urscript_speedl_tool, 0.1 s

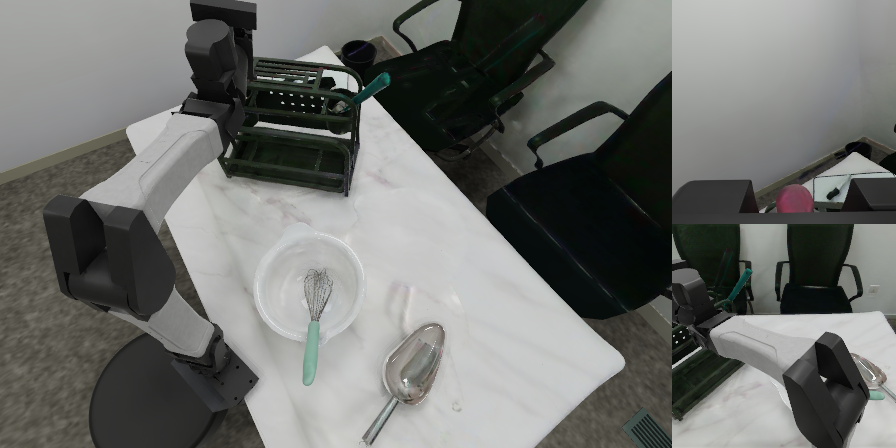R -199 403 585, -10 3 99, 98 20 9, 18. Camera 724, 0 90 44, 100 0 0

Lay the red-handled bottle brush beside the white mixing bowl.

speedl(in_tool([0.091, -0.062, 0.047, 0.13, -0.29, -0.34]), a=5)
rq_move(255)
